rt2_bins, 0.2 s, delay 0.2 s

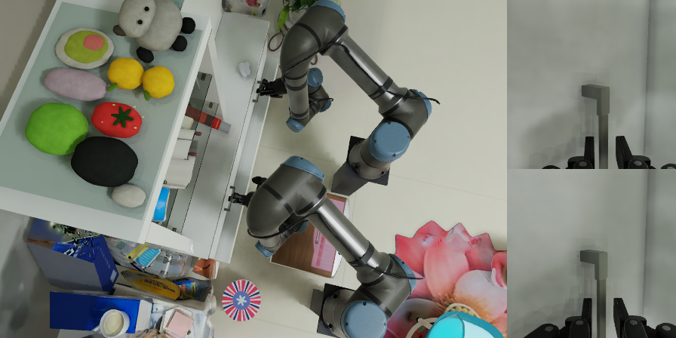R 479 -565 187, 70 -1 -71, -71 0 -70, 22. L 479 -47 187, 71 0 -71, -71 -1 -71, 22. Camera 331 201 1658, 6 -26 -96, -97 -23 0

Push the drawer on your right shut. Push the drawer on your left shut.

0 124 128 133 129 127 128 108 124 128 132 128 127 128 111
